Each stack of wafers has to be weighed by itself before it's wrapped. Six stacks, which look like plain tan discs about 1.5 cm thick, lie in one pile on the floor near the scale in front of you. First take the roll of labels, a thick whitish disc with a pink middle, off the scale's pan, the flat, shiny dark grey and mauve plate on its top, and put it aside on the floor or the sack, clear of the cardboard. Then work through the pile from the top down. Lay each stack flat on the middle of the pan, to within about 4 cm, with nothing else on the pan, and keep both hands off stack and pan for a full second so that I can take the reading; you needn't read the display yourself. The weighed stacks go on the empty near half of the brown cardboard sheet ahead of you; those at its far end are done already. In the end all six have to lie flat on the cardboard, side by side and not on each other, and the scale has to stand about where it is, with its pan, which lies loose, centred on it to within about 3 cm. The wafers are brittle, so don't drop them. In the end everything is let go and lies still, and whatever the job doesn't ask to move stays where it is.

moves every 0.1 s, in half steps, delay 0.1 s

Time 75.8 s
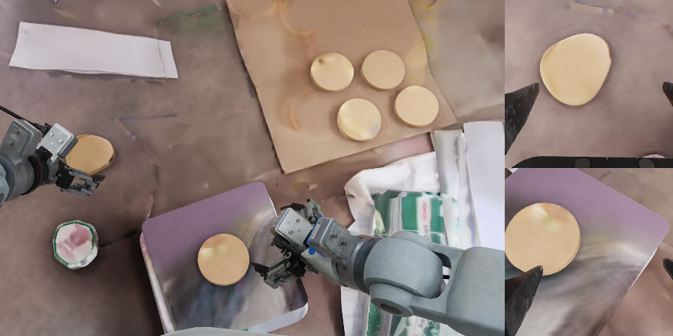C573 R502759302444577531549501587101e621662251 L419782342529588537582497442101e372648259

R473492463500494500500 L476514515
R483494480 L485508508e503512496
R486496482 L492504503e501508494
R488496483
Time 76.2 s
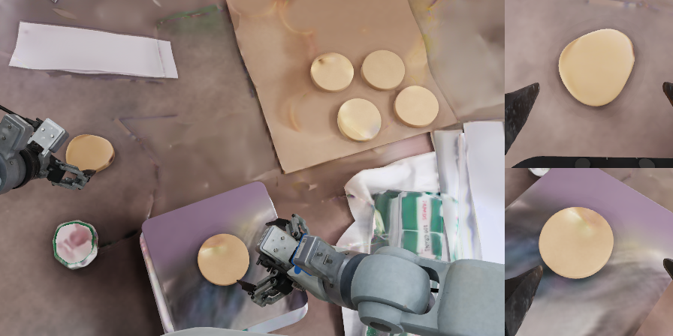C573 R497758296443577529546501589101e619664252 L415784345528588538582498443101e373650260

R485494480e495496513
R488496485e496494517
R488494487
R490496487500498500500
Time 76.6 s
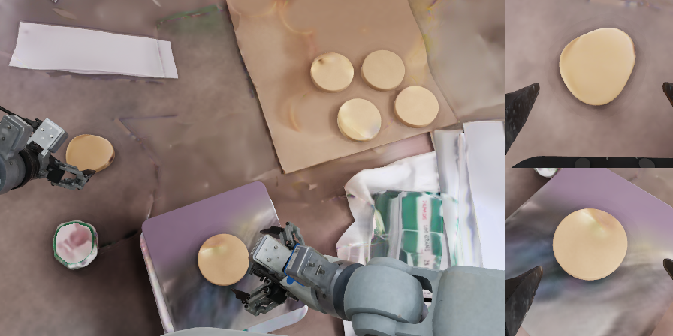C573 R494758293443577529546501589101e619664253 L415785345528588538582498443101e373651259

R490496487
R492496487
R495496493
R498498496e499494510
